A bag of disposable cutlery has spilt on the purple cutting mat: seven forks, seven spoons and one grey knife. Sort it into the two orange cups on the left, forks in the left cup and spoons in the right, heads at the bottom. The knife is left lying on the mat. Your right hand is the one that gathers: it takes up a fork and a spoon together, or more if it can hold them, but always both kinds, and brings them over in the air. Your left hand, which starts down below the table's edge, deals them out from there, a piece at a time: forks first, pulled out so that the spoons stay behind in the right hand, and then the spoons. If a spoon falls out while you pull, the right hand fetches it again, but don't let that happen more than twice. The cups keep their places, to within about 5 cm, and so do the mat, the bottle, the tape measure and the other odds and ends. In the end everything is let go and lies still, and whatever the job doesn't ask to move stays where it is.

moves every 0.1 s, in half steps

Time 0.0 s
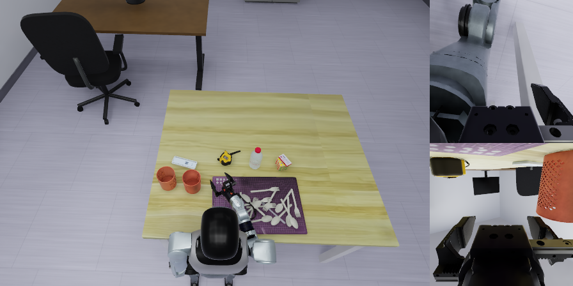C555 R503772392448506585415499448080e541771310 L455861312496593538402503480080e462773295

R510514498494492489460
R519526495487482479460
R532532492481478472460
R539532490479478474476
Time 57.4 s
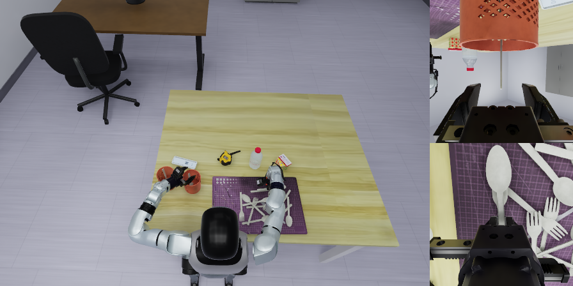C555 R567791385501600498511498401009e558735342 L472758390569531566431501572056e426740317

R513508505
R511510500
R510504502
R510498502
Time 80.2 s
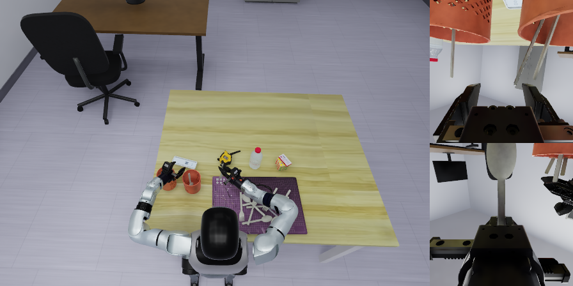C555 R505747393425497567433501425008e569730337 L462755399557528578418511556056e427740318

L679428494504540495500e531498570
L677430473505544504500e535490571
L660436457508544512500e537482566
L634446451510538517500e535478556
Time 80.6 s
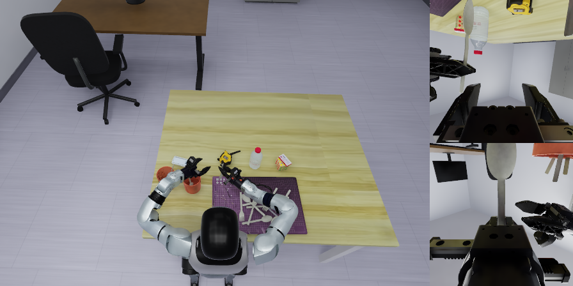C555 R505747393425497567433501425008e569730337 L492744394575529560436508576056e433740330

L602458454513530516500e529478543
L563470468511518511500e519482528
L530476485509508504500e508488512
L512478497509502499500
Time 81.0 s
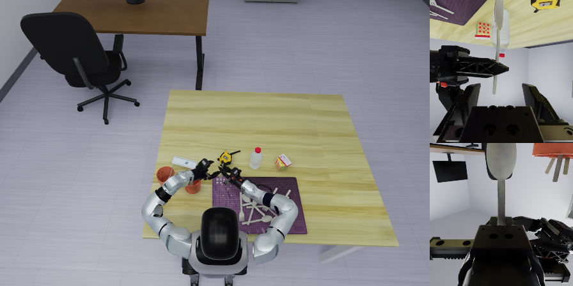C555 R505747393425497567433501425008e569730337 L502743388579534552444503583056e436737335

L506476501508502497500
L506474502508500497500
L505474504508500497500
L503474503510500498500
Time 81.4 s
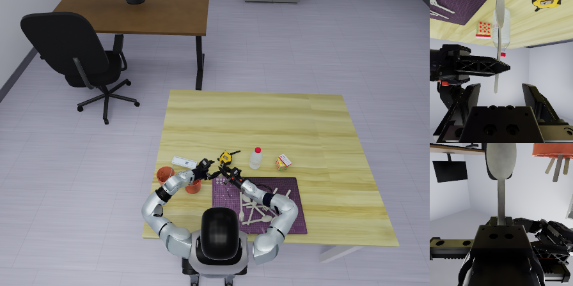C555 R505747393425497567433501425008e569730337 L503742388579533552445502583056e436737335

L503480503508500497500
L501488503
L499492502
L499494502
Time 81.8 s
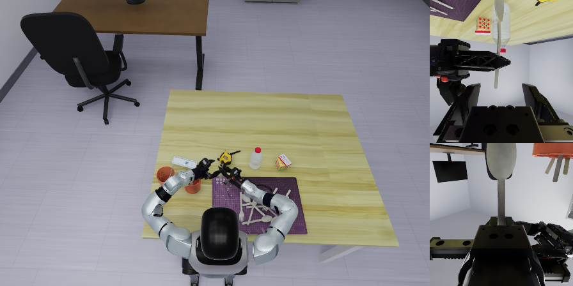C555 R505747393425497567433501425008e569730337 L503740389580531552445501584056e436737335

hold
hold
hold
hold
L511508511e511504509
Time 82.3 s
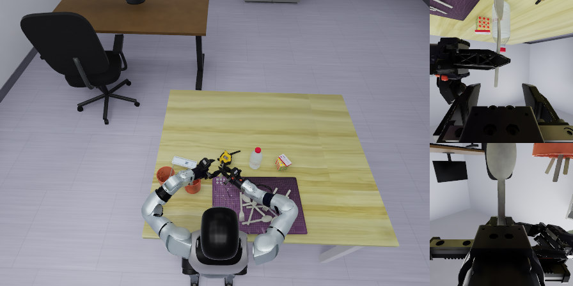C555 R505747393425497567433501425008e569730337 L504740389580530552445500584056e437737336

L537520526e533512525
L547528533e541514531
L527524523e526508520
L506516511
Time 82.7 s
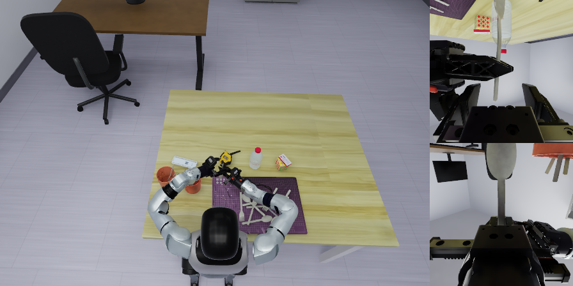C555 R505747393425497567433501425008e569730337 L510742392580530552445501584056e441739339

L501508503
L501504503
L502504501
L502504501
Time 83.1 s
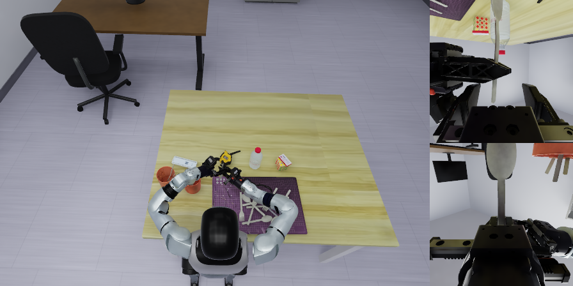C555 R505747393425497567433501425008e569730337 L509743393579530553445500583056e441739339

L503504499
hold
hold
hold
L500500500500500500460
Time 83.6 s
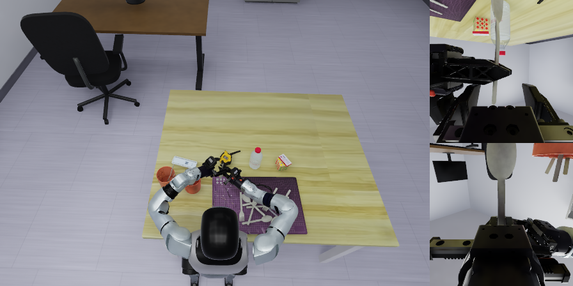C555 R505747393425497567433501425008e569730337 L510743393579531553445500583050e442739339

L500500500500500500460
L500500500500500500460
L500500500500500500477
L493500506500496500492
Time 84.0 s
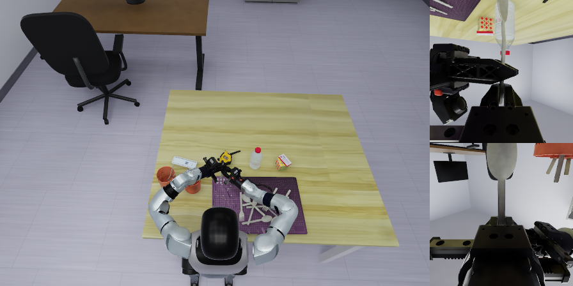C555 R505747394426497567433501426008e569730337 L511743392581530550447501585005e442739340

L492500508
L493498506
L493500506
L493500506
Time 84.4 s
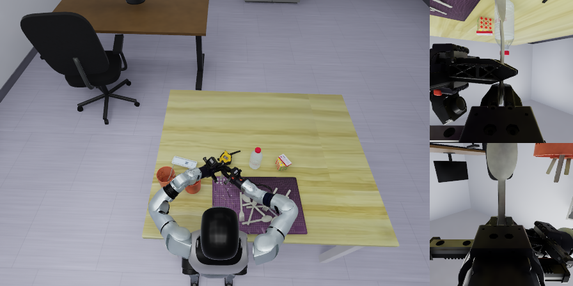C555 R505747394426497567433501426008e569730337 L511743392581530550447501585004e442739340

L494500504
L494500504
L496500505
L497500503
L497500503
L497500503
L497500503
L497500503
L497500503
L497500503
L497500503
L497500503
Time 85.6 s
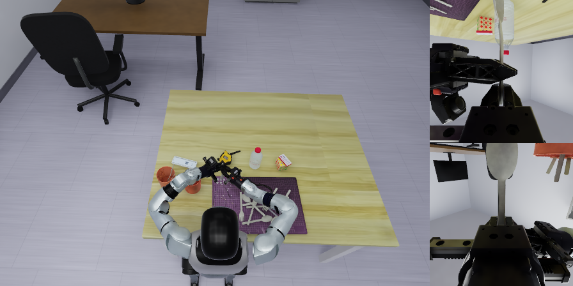C555 R505747394426497567433501426008e569730337 L511743392581530550447501585004e442739340

R500502500500500500522 L497500503
R498502499500500500522 L497500503
R500502500498500499515 L502502496
L519502482498510499500
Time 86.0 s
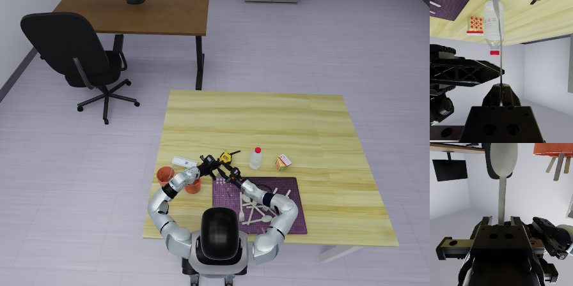C555 R505746394425497567433501425028e569730337 L508743395578531555442500581001e441738339

L515502485500508500500
L511502489
L508502492
R515506474502496494500 L503502497
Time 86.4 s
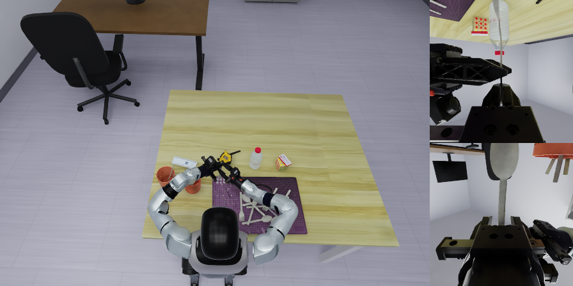C555 R505747393425498566433501425028e570730336 L509743393579531553444500583001e441738339

R530510450504490491500
R523510451504488491500
R493518456504480486500
R474526459505472478500
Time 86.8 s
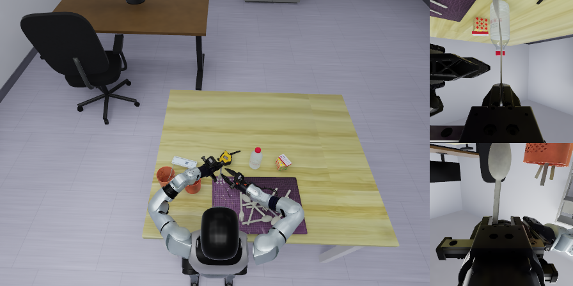C555 R508749386420501561440508421028e574728333 L509743393579531553444500583001e441739339

R476534459506468470500
R480538461507468468500
R487544464506470466500
R493546466506470466500
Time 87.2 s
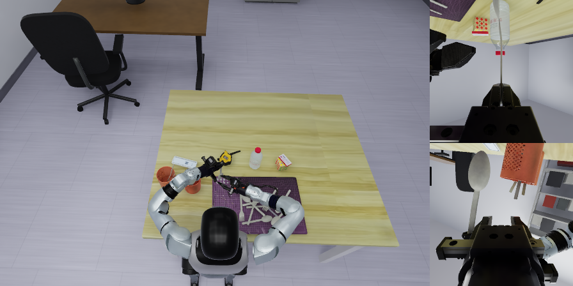C555 R504754379411515544459520411028e574726334 L509743393579531553444500583001e441739339

R499550467505472463500
R504552469505474463500
R508554471503474462500
R515556474501474461500
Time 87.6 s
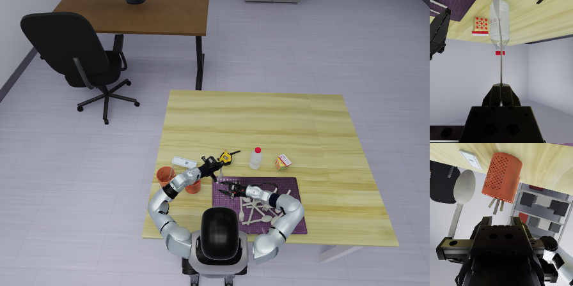C555 R504762374410533529480529406028e573724334 L509743393579531553444500583001e441739339

R523558477500476459500
R527558477500478459500
R535558480500480459500
R540556482498480458500
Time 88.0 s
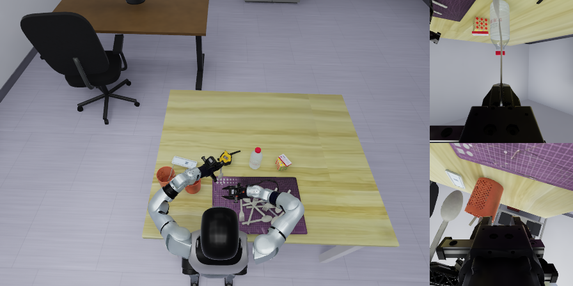C555 R508771370417553518500532405028e572721335 L509743393579531553444500583001e441739339

R547554487497484455500
R552554490497486455500
R558552492495488455500
R563548494495488455500
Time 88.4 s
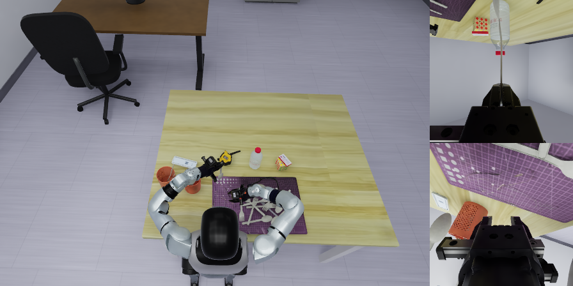C555 R516779367432573509517528406028e571718335 L509743393579531553444500583001e441739339

R570542499494492452500
R575540502494494452500
R581534504494498452500
R585530504494500454500
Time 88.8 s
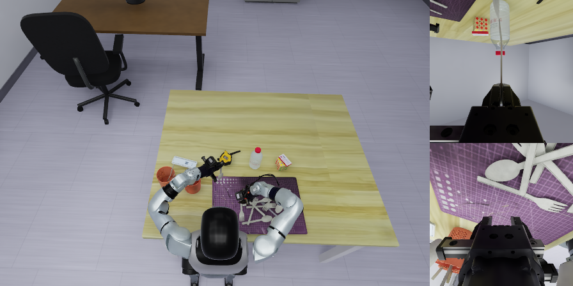C555 R528784368453588505527519406028e569715336 L509743393579531553444500583002e441739339

R587522505494504454500
R589518505493506451500
R586512506493508456500
R577510507495508461500
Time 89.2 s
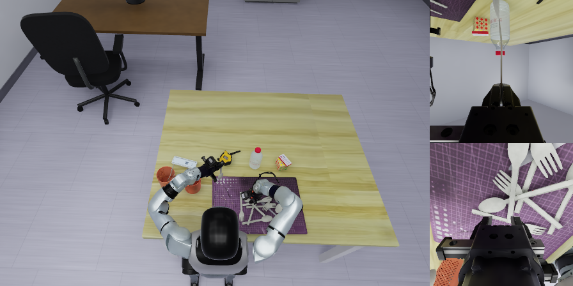C555 R541787368477597502529508405028e568712336 L509743393579531553444500583002e441739339

R567506507496508468500
R546504504497506477500
R540502504497506481500
R535500504498506484500e505504498
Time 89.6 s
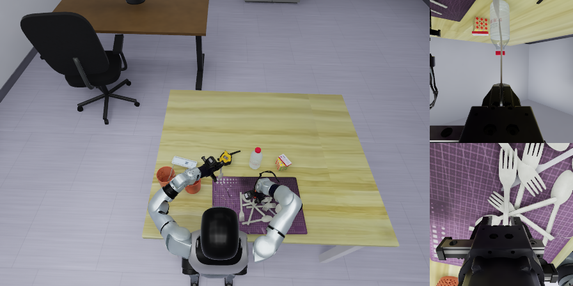C555 R548787368489599500527503404028e567712337 L509743393579531553444500583002e441739339

R536498507499506482500e505504498
R530498506502506486500
R528498505501506487500
R524500504498506488500
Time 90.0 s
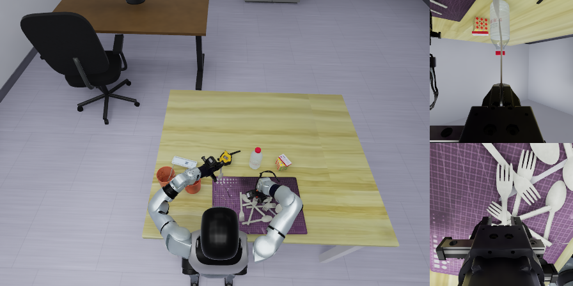C555 R551787369496600500524501403028e568712336 L509743393579531553444500583002e441739339

R525498502498504488500
R526498505500504489500
R522498505499504491500
R516500503501504494500
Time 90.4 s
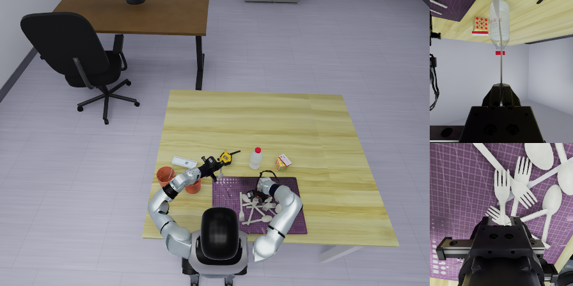C555 R553787369499600499523499403028e567712336 L509743393579531553444500583002e441739339

R514500504501502494500
R510500502
R510500502
R509500504
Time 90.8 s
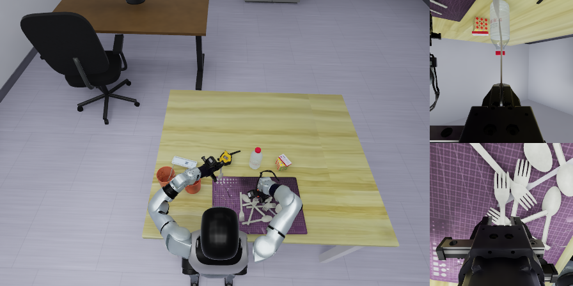C555 R554787369500600499522499403028e567712337 L509743393579531553444500583002e441739339

R507500503
R506500502
hold
hold
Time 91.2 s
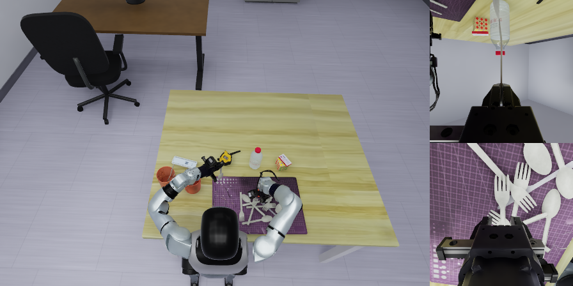C555 R555787369502600499522499403028e567712337 L509743393579531553444500583002e441738339

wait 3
L499498502e499496502
L492494503499504502500e497488501
L482488507498506506500e493478501
L467478512499508508500e487466499
L455472513499508508500e484458497
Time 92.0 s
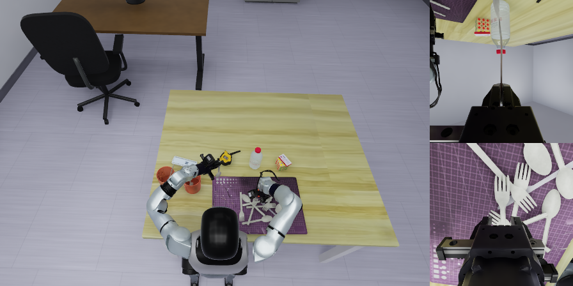C555 R555787369502600499522499403028e567712337 L506740394581533549448499586002e440734339

L443464512497510507500e482452492
L435454509497510507500e481448490
L426442505496508505500e480446485
L421436497497508501500e480446481
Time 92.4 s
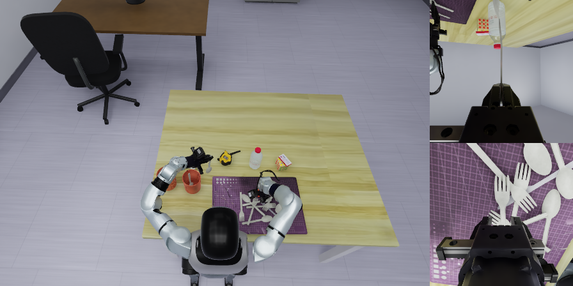C555 R555787369502600499522499403028e567712337 L495731395583536543454497589002e437725337

L420432490496506498500e480450476
L421426482498506495500e483454473
L426426475499506493500e485458474
L429434472497506492500e487466475
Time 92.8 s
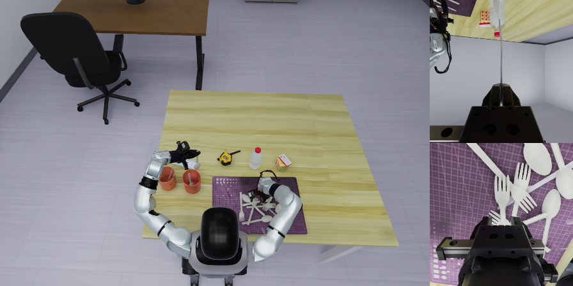C555 R555787369502600499522499403028e567712337 L482717391585534539459498591002e433717333

L440444472497504492500e490472478
L454458476499502493500e493480482
L468474484e493488486
L483488493e498494495
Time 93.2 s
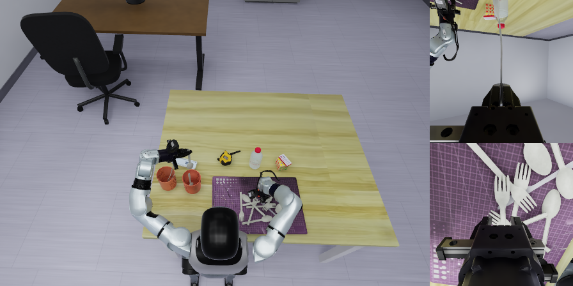C555 R555787369502600499522499403028e567712337 L475710387587531538461500592001e432713330

L492496499
L493500501
L495498502
L495498502
L495500502
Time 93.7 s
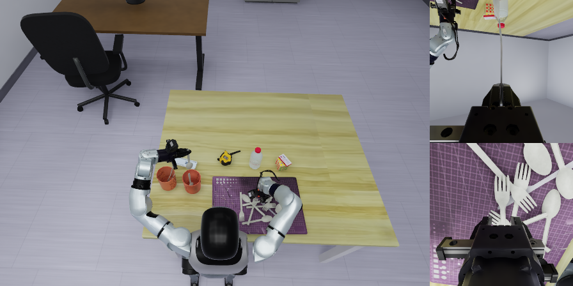C555 R555787369502600499522499403028e567712337 L475710387587531538460500592002e432713330

hold
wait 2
L498508504e499504502
L497528512e498514504
L497556523501500503500e497528507
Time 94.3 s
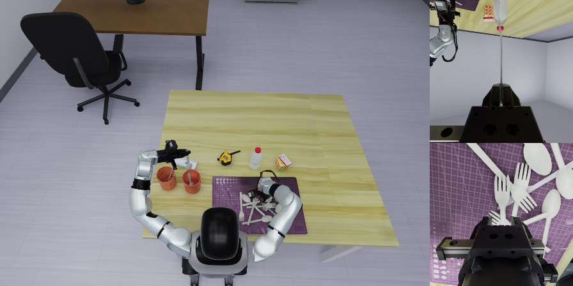C555 R555787369502600499522499403028e567712337 L473714389587532538459502591002e432715330

L501582529e496540509
L501604529505502504500e497552507
L501616522505504504500e497560503
L503618512507504503500e496564498
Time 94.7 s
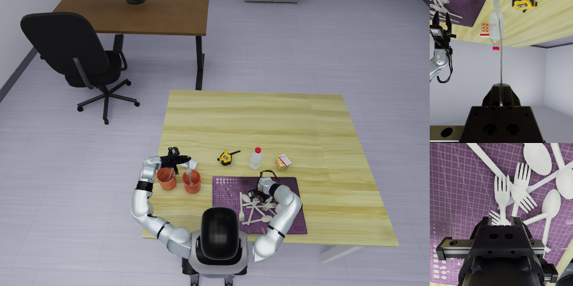C555 R555787369502600499522499403028e567712337 L473735393586534537459503591002e431725330

L504612502509502499500e496564490
L504600491510502498500e494560482
L506580485510502496500e496550483
L506558485510502496500e498538484
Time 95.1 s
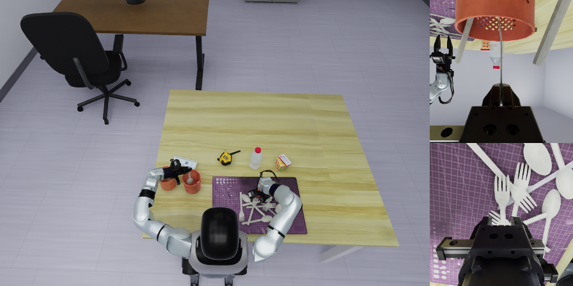C555 R555787369502600499522499403028e567712337 L472755391586533538459503591002e430735328

L507532490509502495500e498524488
L506508496506502496500e500510496
L504496500
hold
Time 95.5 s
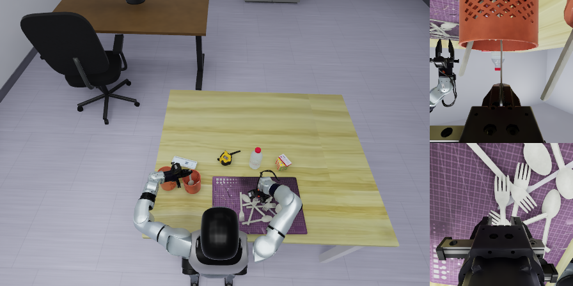C555 R555787369502600499522499403028e567712337 L473758390587531538460501591002e430738327

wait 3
R500510500
R500520500
R500524500
R499522502
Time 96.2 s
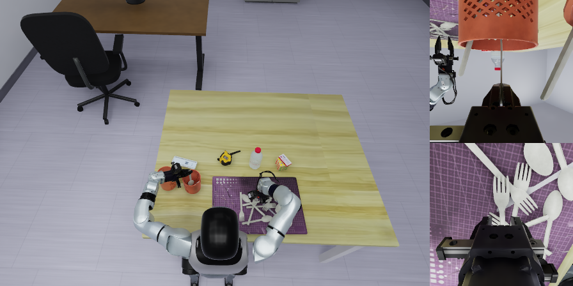C555 R555790369502600498522498402028e567714337 L473758390587531538460501592002e430738327

R499520502
R499518502
R499518502
R499516502
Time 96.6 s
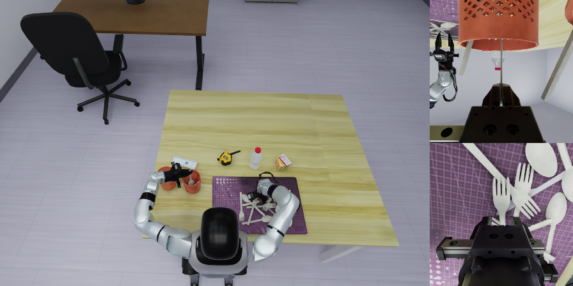C555 R555793369503600498522498402028e566716338 L473758390587531538460501592002e430738327

R499510502
R497504501e508510497
Re508508497
hold
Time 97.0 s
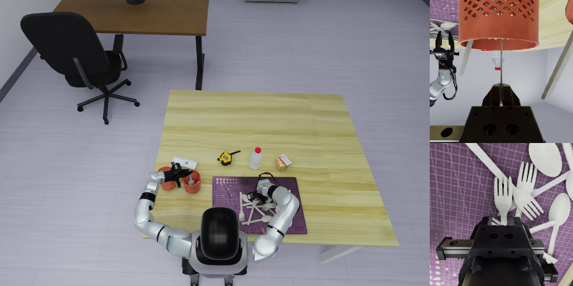C555 R555794370502600499522499403028e567717338 L473758390587531538460501592002e430738327

hold
hold
hold
hold
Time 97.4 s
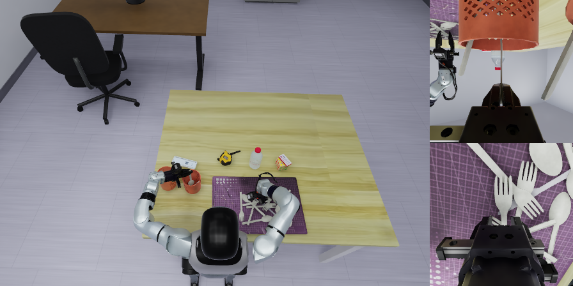C555 R555794369502600499523499403028e567717338 L473758390587531538460501592002e430738327

hold
hold
R500500500500500500471 L500500500500500500540
R502500501500500500471 L500500500500500500540
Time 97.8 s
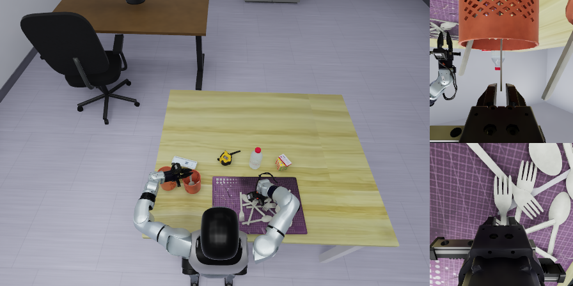C555 R555794369502600499523499403012e567717338 L473758390587531538460501592021e430738327

R502500501500500500484 L500500500500500500540
R500500500500500500492 L500500500500500500525
R502500501502502501492 L500500500500500500512
R500500500502502501492
